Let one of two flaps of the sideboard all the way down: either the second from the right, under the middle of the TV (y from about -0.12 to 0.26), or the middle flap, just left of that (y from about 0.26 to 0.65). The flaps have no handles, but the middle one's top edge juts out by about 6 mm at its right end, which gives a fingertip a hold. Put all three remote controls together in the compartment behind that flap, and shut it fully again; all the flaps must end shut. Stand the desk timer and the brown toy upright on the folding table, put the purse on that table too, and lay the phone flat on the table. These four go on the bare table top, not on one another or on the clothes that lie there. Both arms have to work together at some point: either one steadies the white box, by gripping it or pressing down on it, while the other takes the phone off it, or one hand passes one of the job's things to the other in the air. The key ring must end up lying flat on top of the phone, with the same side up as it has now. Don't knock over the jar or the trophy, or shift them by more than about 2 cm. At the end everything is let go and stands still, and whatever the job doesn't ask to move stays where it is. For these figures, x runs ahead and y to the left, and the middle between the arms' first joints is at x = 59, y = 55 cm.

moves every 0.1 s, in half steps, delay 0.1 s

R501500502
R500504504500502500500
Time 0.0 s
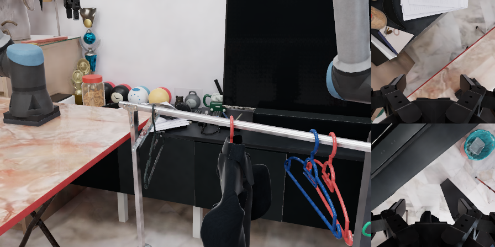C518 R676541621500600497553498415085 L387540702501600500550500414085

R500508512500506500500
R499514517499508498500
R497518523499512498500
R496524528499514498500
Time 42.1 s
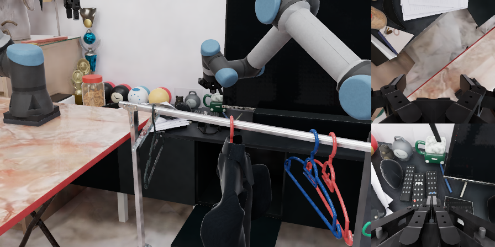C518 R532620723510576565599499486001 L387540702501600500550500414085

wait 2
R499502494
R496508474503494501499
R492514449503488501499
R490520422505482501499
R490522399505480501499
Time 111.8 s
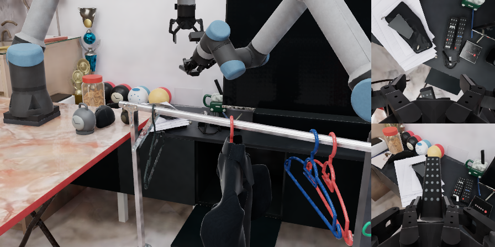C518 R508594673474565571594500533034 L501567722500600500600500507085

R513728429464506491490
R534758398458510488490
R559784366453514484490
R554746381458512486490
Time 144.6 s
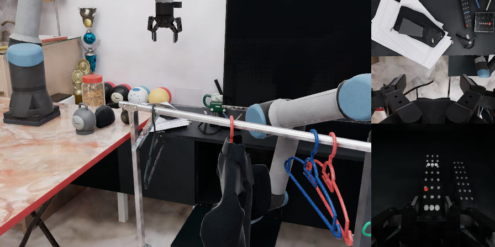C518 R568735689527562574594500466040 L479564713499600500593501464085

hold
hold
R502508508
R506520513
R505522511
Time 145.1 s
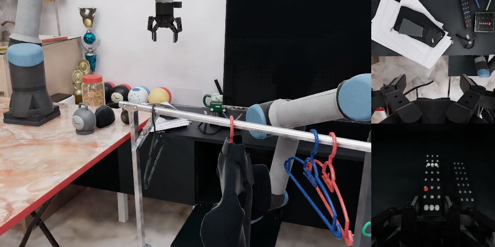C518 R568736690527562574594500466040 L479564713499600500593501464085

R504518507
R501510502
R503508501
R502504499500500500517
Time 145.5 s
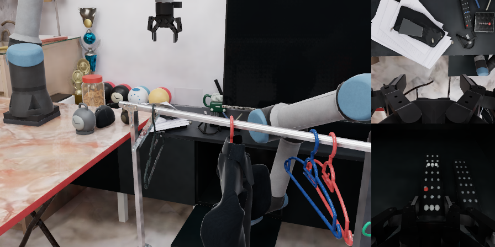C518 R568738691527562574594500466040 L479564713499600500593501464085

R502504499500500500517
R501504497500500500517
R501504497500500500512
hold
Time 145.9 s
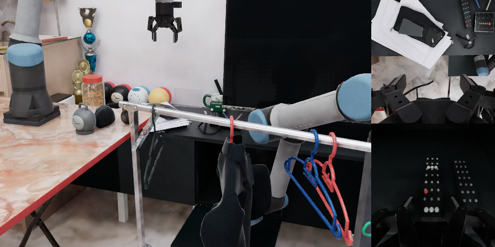C518 R569739691527562574594500466057 L479564713499600500593501464085

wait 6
R488474470
R477450439
R463420420500494500500
R457408421498490501500
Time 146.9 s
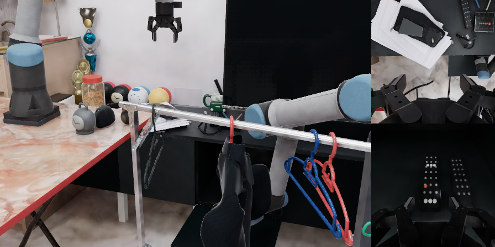C518 R566732682527562574594500466057 L479564713499600500593501464085

R449394428496482500500
R446390434494478501500
R444386443494474501500
R446386442495476503500
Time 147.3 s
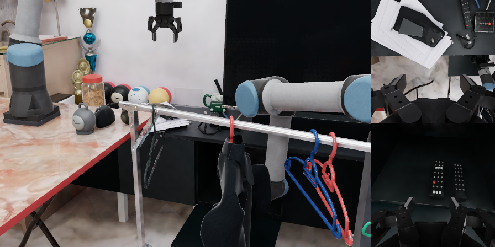C518 R557714669517565574598499478057 L479564713499600500593501464085

R446382446494476501500
R448380450494478501500
R451374462494482501500
R453372470494486501500
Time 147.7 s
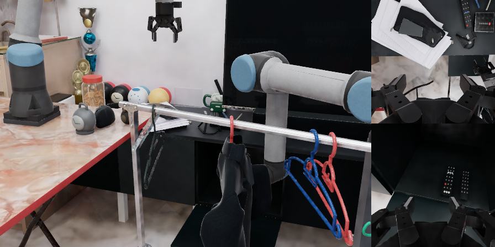C518 R549693660507568573600499492057 L479564713499600500593501464085

R458368486496490500500
R464366494496492500500
R469364507496496500500
R472364512494500501500
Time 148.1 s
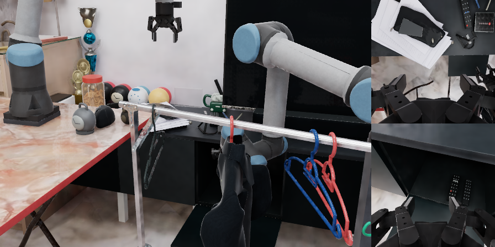C518 R542669659503570571600499496057 L479564713499600500593501464085

R473366517
R473366517494502501500
R473366517
R475364517494502501500
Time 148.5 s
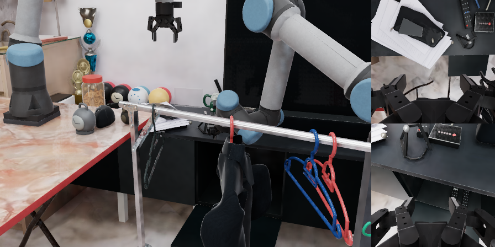C518 R537645662504573569600500495057 L479564713499600500593501464085

R477366516
R477366516494502501500
R477372516496502500500
R478376518496504500500
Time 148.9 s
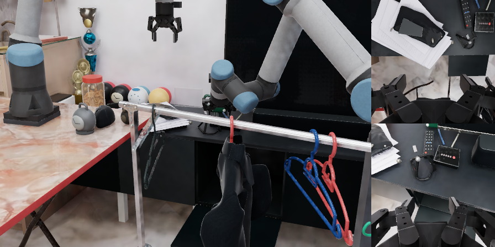C518 R533622665504575566600500494057 L479564713499600500593501464085

R486422511
R493462504
R499494498
R499494498
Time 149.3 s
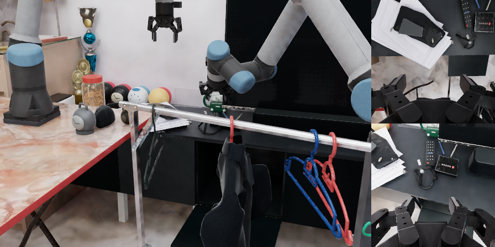C518 R532613667505575566600500492057 L479564713499600500593501464085

R499494498
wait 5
R499504510
R491512538
R482526581
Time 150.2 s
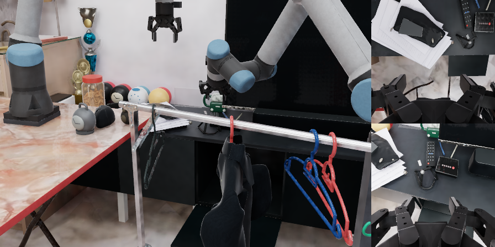C518 R531612669505575566600500493057 L479564713499600500593501464085

R477542624
R480556655497500499500
R488566676
R501574687
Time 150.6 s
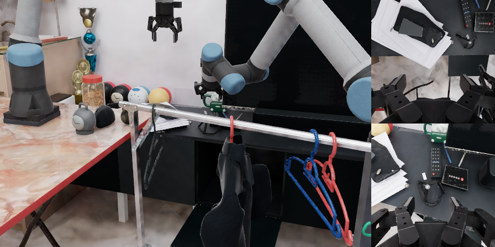C518 R526620694505576565600500493057 L479564713499600500593501464085

R516578687
R527580675
R536576656
R540568630
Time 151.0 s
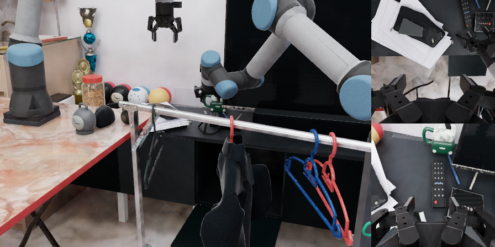C518 R529633726505576565600500493057 L479564713499600500593501464085

R537554599
R527538561
R517522527
R508512509
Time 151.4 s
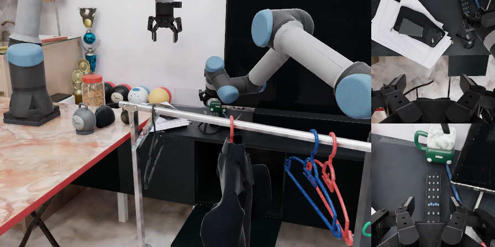C518 R534639739505576565600500493057 L479564713499600500593501464085

R505508504
R507508503
R507508503
R507508503
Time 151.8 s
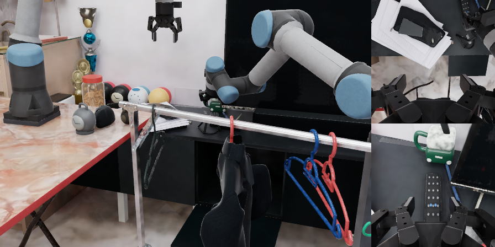C518 R534640739505576565600500493057 L479564713499600500593501464085

R504506502
hold
hold
hold
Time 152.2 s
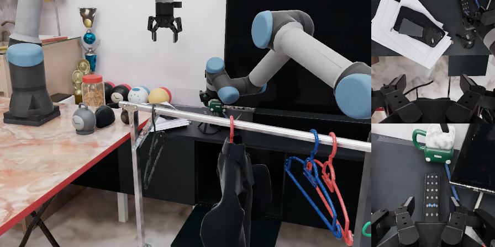C518 R534640740505576565600500493057 L479564713499600500593501464085

hold
R500510504
R501522509
R501530513
R500526512
R500526512
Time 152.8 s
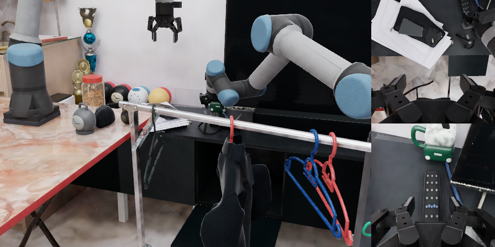C518 R535645741505576565600500493057 L479564713499600500593501464085

R500528512
R501532513
R501530513
R500530512
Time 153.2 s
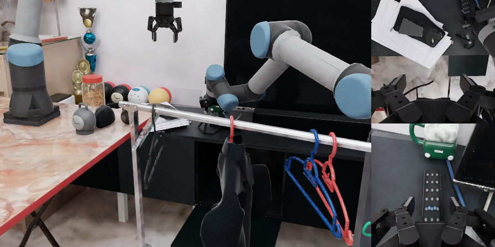C518 R535650744505576565600500493057 L479564713499600500593501464085

R501530509
R500532507
R501532509
R500528507
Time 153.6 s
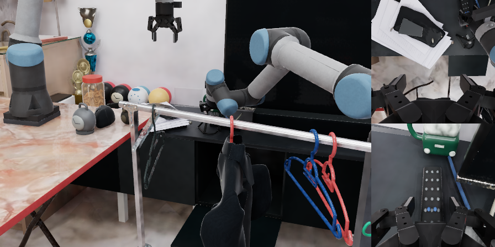C518 R535655745505576565600500493057 L479564713499600500593501464085

R501524506
R502516503
R501510502
R500504500
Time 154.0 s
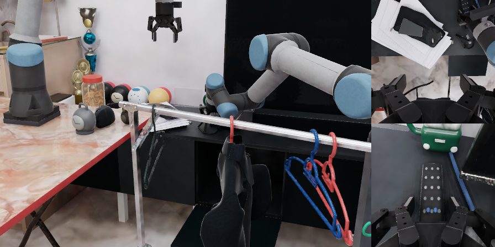C518 R535659746505576565600500493057 L479564713499600500593501464085

hold
R498500501500500500460
R498500501500500500460
R500500500500500500460
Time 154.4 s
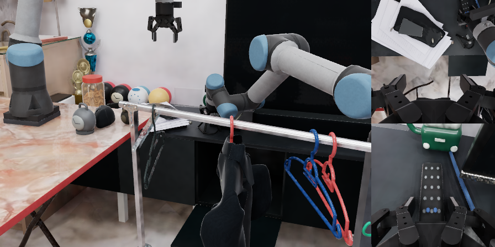C518 R535659746505576565600500493039 L479564713499600500593501464085

R500500500500500500461
R500500500500500500463
R500500500500500500463
R499500498500500500463
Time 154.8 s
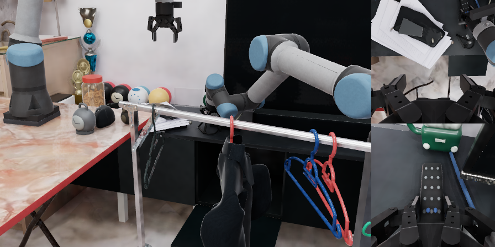C518 R535659746505576565600500493038 L479564713499600500593501464085

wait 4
R497462495
R493424492
R493384492
R491372494
R493366481
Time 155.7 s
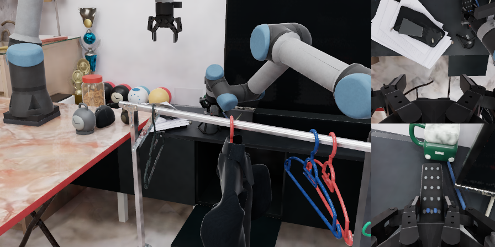C518 R534643745505576565600499493038 L479564713499600500593501464085

R493368469
R492380444
R490388429
R484400412500496500490
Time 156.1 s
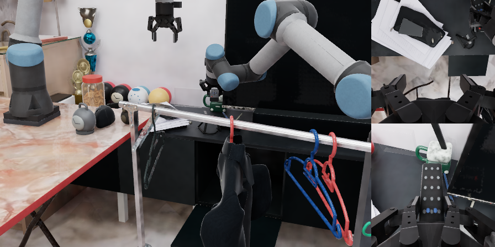C518 R534623736505576564600499493038 L479564713499600500593501464085

R482406405498494501490
R479412400498492501490
R479412400498492501490
R479412400498492501490
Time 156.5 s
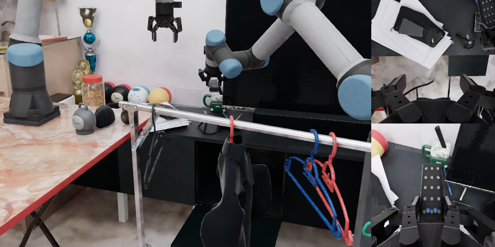C518 R531608718503578563600499497038 L479564713499600500593501464085

R479412400497492502490
R481414399497492502490
R481414399497492502490
R481416399496492500490
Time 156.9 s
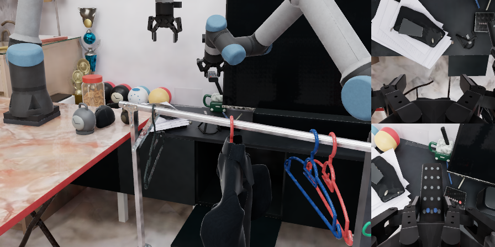C518 R528594700500579561600499502038 L479564713499600500593501464085

R481416399496492500490
R480418402497492499490
R482422405498494501490
R488448442
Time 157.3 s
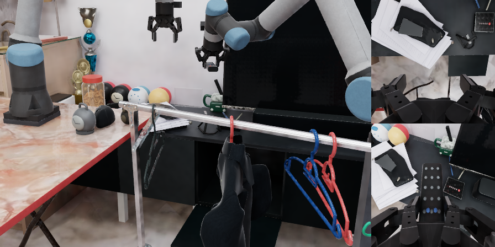C518 R525581682497581559600499506038 L479564713499600500593501464085

R494474475
R497494499
R497494499
R497494499
R497496499
R498496501
R498496501
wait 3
R495516499
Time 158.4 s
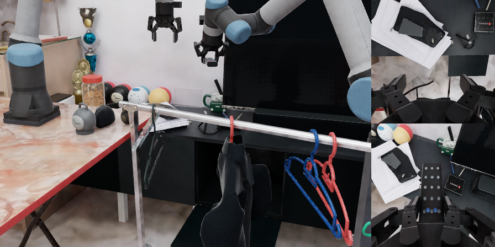C518 R524578679497581559600500507038 L479564713499600500593501464085

R484570496498500501490
R469646488494500501490
R463724473490502499490
R467778450490502499490
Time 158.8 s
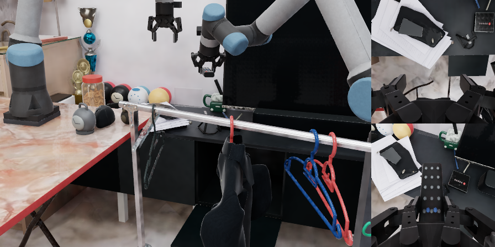C518 R520598678496582557600501506038 L479564713499600500593501464085

R482696459492502498490
R495710442492500498490
R507742419490502499490
R509712427492502498490
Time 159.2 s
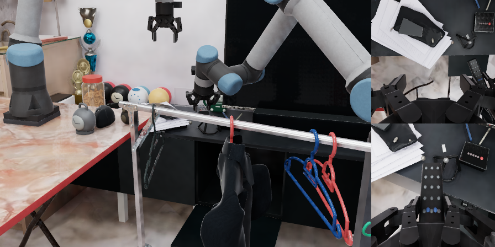C518 R517640667497585553600501505038 L479564713499600500593501464085

R523698418492502498490
R538702404492502498490
R553746376490502499490
R553686395492502498490
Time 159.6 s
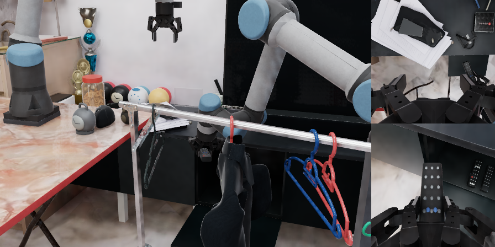C518 R522678651498587549600501504038 L479564713499600500593501464085

R540618427
R524556462
R511520487
R508510493
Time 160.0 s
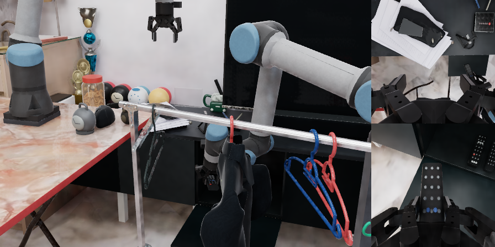C518 R526691642498588547600500503038 L479564713499600500593501464085

R508508493
R508508493
R506508494
R503506498
R503504498
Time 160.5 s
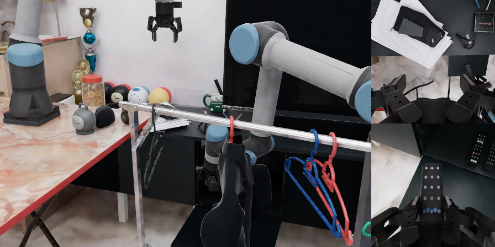C518 R527692642499588547600500503038 L479564713499600500593501464085

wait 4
R501504509
R498516532503504501490
R497536565507508500490
R500556596509512499490
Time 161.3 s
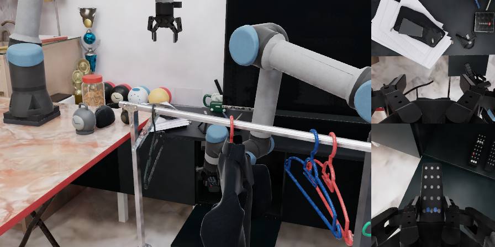C518 R527695646499587548600500501038 L479564713499600500593501464085

R507570622511514498490
R517580639513518499490
R529586648518520499490
R545590651518522499490
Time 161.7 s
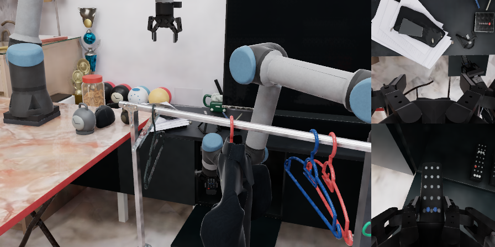C518 R529709670505583555600500491038 L479564713499600500593501464085

R557590648517522497490
R570586638515522498490
R577578622516522495490
R582566604514522496490
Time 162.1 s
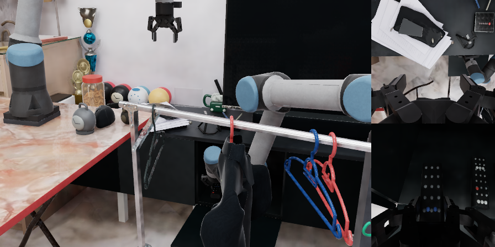C518 R540725695515577562597500477038 L479564713499600500593501464085

R580556585514520496490
R571544567511516498490
R557532547508512498490
R537518529504508500490
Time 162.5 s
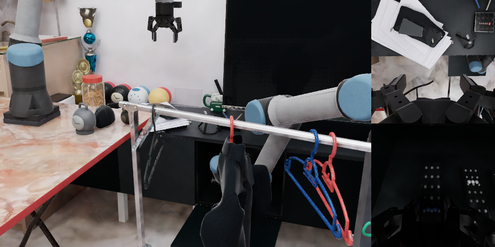C518 R553734708523572566594500467038 L479564713499600500593501464085

R518508515
R506502506
R502498503
R502498503
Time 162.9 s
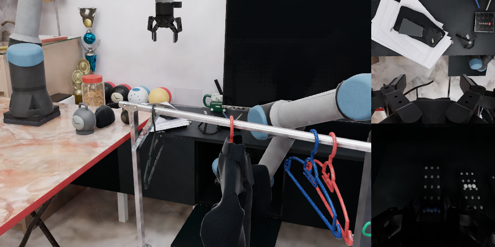C518 R555735709524571566594500466038 L479564713499600500593501464085

R502498503
R502498503
R502498503
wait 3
R501508509
R502518515
R505516511
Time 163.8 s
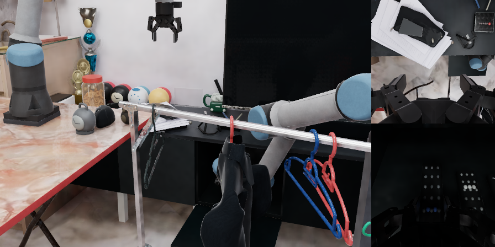C518 R555736711524571566594500465038 L479564713499600500593501464085

R503512505
R504508502
R502508503
R503508501
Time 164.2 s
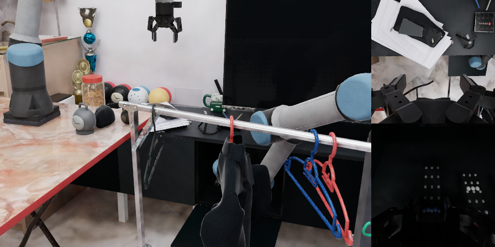C518 R556737712524571566594500465038 L479564713499600500593501464085

R502506499499498498518
R502504499499498498518
R502504499499500498518
R502504499500500500511
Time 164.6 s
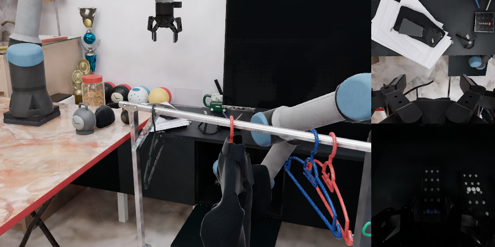C518 R556738713524571566594500466055 L479564713499600500593501464085

hold
hold
hold
hold
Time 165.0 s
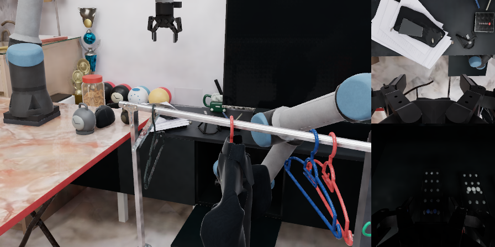C518 R556738712524571566594500466055 L479564713499600500593501464085

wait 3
R490480471
R480460444
R470436420
R467428419
R474420415500492500506
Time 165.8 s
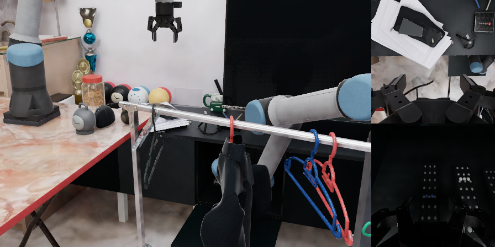C518 R553730700524571566594499466055 L479564713499600500593501464085

R482416417500486500506
R491414416498480501512
R495412419499480503506
R497412418499478503511
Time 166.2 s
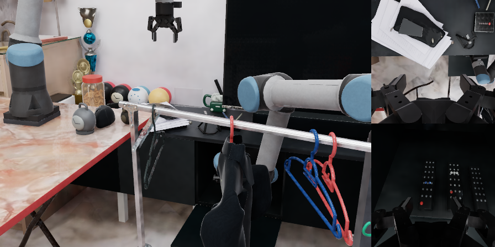C518 R552716684518572567597499476068 L479564713499600500593501464085

R497412418498478501506
R498414417498476501511
R498414417498478501507
R499416421499478503512
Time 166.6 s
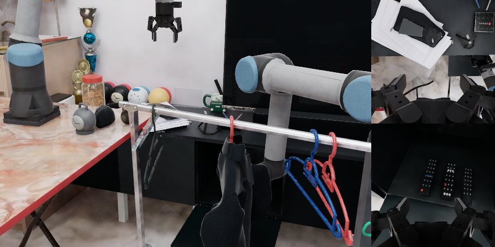C518 R553702668508573568599499489079 L479564713499600500593501464085

R498420424498480501506
R497448453500486500505
R493474481500494500500
R494494501
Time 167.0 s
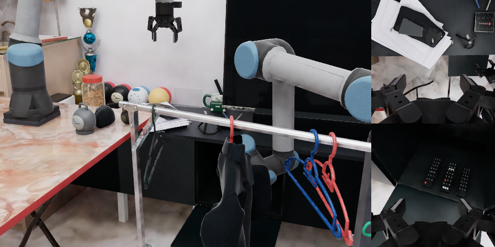C518 R553693658502573568600499498085 L479564713499600500593501464085

R494494501
R496494500
R496494500
R498496501
